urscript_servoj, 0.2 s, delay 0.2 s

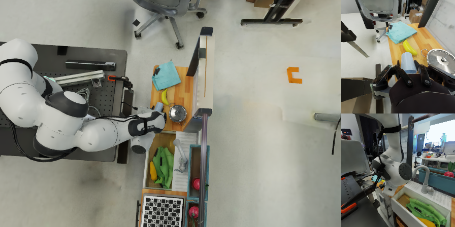R joints -40 68 27 -108 47 151 27, 518 38 24, 14 74 -66, 98 -18 0, 54. Camera 620 -272 1318, -2 22 -98, 99 10 0
servoj([-0.7045, 1.1882, 0.4728, -1.8883, 0.8287, 2.6276, 0.4785])
rq_move(101)

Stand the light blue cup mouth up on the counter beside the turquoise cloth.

servoj([-0.7007, 1.1881, 0.4681, -1.8826, 0.8237, 2.6115, 0.4821])
rq_move(238)
